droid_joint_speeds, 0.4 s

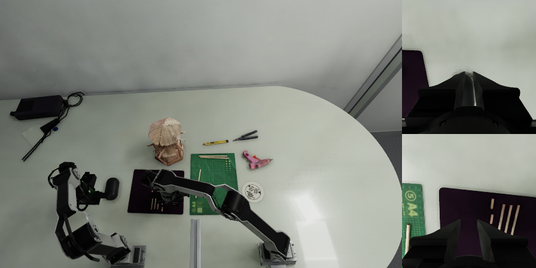R joints 64 135 109 -61 0 61, 205 126 45, 2 4 -100, -5 100 4, 26. L joints 36 85 54 -59 -1 36, 192 428 95, -1 0 -100, 2 100 0, 12. Camera -106 -19 1015, 56 0 -83, -2 -100 -2

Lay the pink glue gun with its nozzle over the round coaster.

[-0.28, -0.28, -0.37, 0.07, -0.02, -0.48, 0.36, 0.00, 0.00, 0.00, 0.00, 0.00, 0.00, 0.86]
